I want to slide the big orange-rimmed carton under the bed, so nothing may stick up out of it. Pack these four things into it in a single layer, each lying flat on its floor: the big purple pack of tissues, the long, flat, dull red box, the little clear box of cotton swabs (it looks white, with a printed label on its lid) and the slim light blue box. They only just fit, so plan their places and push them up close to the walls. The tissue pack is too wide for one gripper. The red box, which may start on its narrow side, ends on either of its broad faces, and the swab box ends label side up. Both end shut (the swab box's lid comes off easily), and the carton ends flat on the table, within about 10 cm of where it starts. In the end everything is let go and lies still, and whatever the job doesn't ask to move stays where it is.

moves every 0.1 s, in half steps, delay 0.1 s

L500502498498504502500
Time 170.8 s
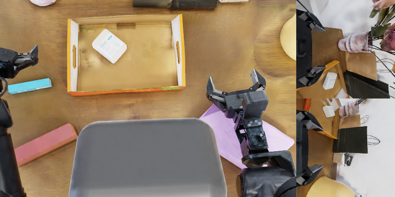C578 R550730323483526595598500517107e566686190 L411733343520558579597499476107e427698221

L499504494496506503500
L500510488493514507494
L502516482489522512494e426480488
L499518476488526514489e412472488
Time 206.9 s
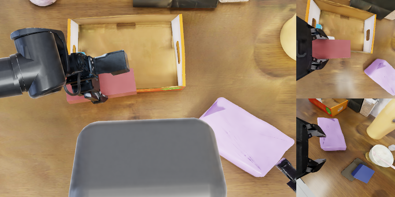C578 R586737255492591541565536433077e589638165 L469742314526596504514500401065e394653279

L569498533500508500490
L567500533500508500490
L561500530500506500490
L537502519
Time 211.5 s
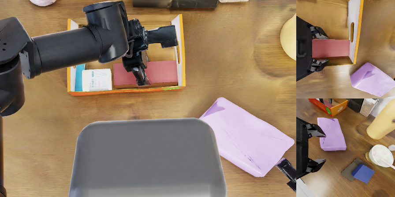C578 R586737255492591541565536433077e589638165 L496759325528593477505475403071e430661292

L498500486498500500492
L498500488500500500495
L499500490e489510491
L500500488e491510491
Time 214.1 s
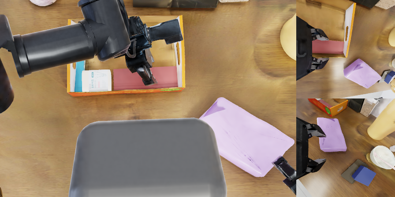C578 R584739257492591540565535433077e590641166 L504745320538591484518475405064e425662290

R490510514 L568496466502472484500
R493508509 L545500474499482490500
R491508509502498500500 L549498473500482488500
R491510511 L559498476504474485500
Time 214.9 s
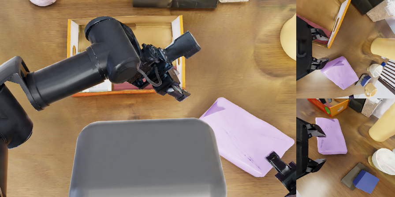C578 R581742261492591541566536433077e590646168 L524745311553585501543474413067e428679277

R493506509 L549498471498482488500e512530466
R493508509 L558496478504474487500e514534458
R495506509 L545500474501484490500
R497504506 L543502472498484488505
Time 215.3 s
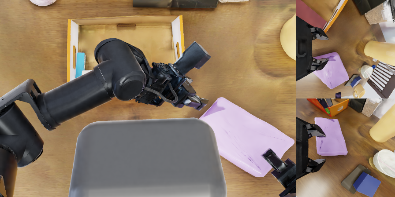C578 R579743262492591541566536434077e590648169 L533745305559580508551470419068e432686269

R497506505 L546498484502478488505
R495506505 L547500471501482490500
R497504505 L537498479501486492500e511514478
R499502504 L532496485501488492500e506506487
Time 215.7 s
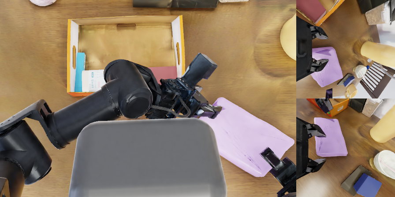C578 R578744263492591541566536434077e590650169 L542745303563575518560467427073e434691262

R499502504 L522502487501492496500
L518502487499492496500
L517500490499494496500
L513500492500496498500
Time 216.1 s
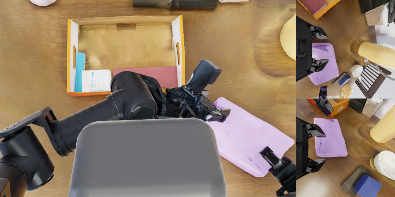C578 R578744263492591541566536434077e590650170 L545745300565573522563465431073e436692259

R500502502 L514500496502494498500
R498502502 L516500496502494498500e501498504
R498502502 L513502492502494498500e499496508
L506502499
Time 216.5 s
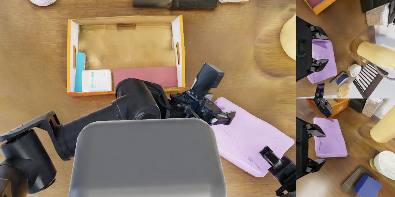C578 R578745264492591541566536434077e590651170 L549745299565572525565464433073e437693258

hold
hold
hold
hold
hold
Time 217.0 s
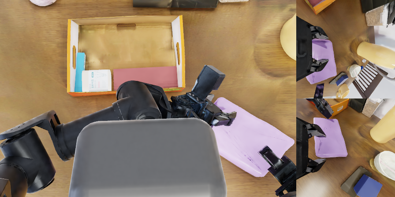C578 R578745264492591541566536434077e590651170 L549745299565572526566465433073e436692259

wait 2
R500508500 L500508500
R500516500 L502516498
R496532503500498502500 L503532495
R495544505 L505542493498500498500
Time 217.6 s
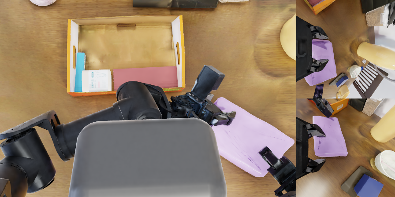C578 R578748263492591541566536434077e590653171 L549748300565571526566465433073e437692259

R491540509 L506540487
R487530512 L508530485e505498505
R486514516 L512514482e505496507
R484504516 L510506486
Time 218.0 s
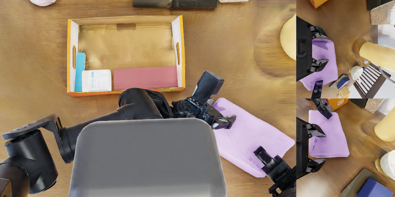C578 R576755265491591541566536434077e589658173 L550754297565571526566464434073e438693258

R488500514 L511502488
R487498512 L510500486
R489492510 L508496485
R491488507 L506494485
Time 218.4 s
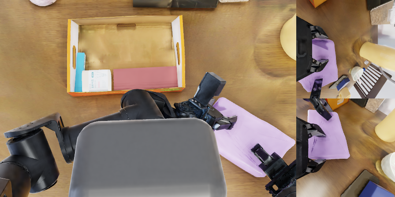C578 R576755266493591540566534434078e589659174 L551754298564572527567465434074e438692259

R489476510 L504480487e491494511
R487464512503498504500 L501468490498500498500e486492514
R481448521503494504500 L494450497500498498500
R477438525502490502500 L486440498500496498500
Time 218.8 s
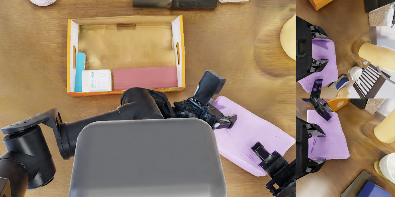C578 R575750267492592539567534434078e591658174 L549749298563572528569466436074e436691261

R472428534504488501500 L479432507499492496500
R469426537505486503500 L473430508497492496500
R462438544505486503500 L465440513497492496500e461490509
R458448548504486501500 L462452517499490496500e459488510
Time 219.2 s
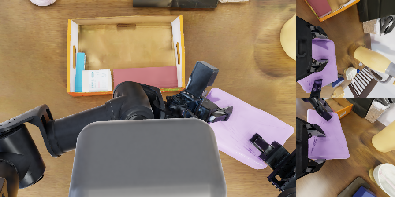C578 R570738273489592538572534439078e595658177 L542736302561572533573465441074e429690261

R447464556505486503500 L453470527500490498500
R439480559505486503500 L449482529500492498500
R455488542505490503500 L468490518
R455490542505490503500 L470494518500496498500
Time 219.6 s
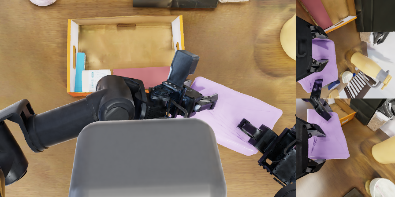C578 R562734282486591538576534445078e599664186 L532733309558572538577466447074e421688262

R448494549503490504500 L459496522497494496500
R456490544503492506500 L468494518497494496500
R456490546505492503500 L466494519499494496500
R447494552502490502500 L457496522499492496500
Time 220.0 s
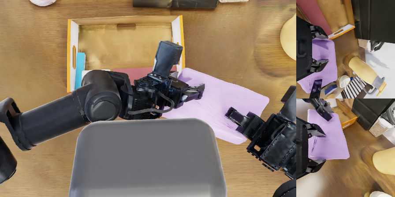C578 R554734289484592536579534449078e600671195 L523733314556572541580466451074e416687261

R453492543503490504500 L468498517498494498500
R456490546505490503500 L468498518498496498500
R446494550503490504500 L459498524497494496500
R451492543505492505500 L468496518499494496500
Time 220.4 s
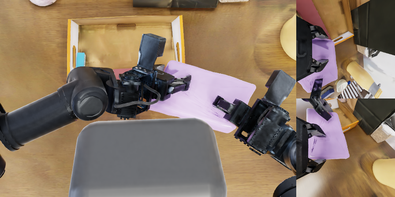C578 R546734297482592535582534454078e599679206 L513733321553572544583466456074e410685260

R452490545505490505500 L468496520500494498500
R446494548503488504500 L461498522497494496500
R453490541503492504500 L470496516
R451490543503492504500 L468496518500494498500
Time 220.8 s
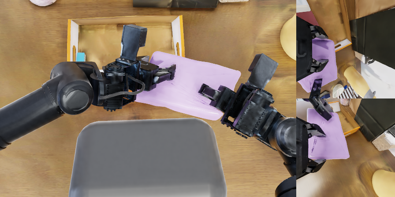C578 R538734306480592534585534460078e595685219 L504733327550572548586466461074e405682259

R444492550503488504500 L459498524498492498500
R451490541503490506500e490514558 L468498518497496496500e478486501
R451490543503492506500e490510560 L468498520499496496500
R444494548503490504500 L461498526500494498500
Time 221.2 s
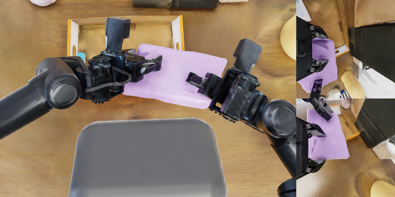C578 R531735313478592533587534464078e592688228 L496733332548572550587465465074e401680259

R453490541503490504500 L470498518500494498500
R451488541503490504500 L470496520499494496500
R444492548501490504500 L461496526497494496500
R449490539503492506500 L468498520498494498500
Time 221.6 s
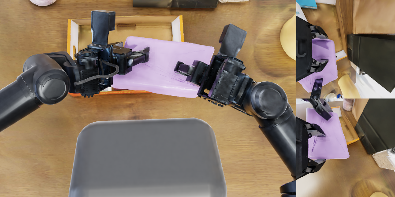C578 R523735321476592532589534469078e588690239 L486734338545572553589465471074e398678259

R449488541503490504500 L471496522500494498500
R442492546501488504500e475496568 L463496527499494496500
R447488540503490506500e484492557 L471496522499496496500
R451486539503492506500 L473494522499494496500
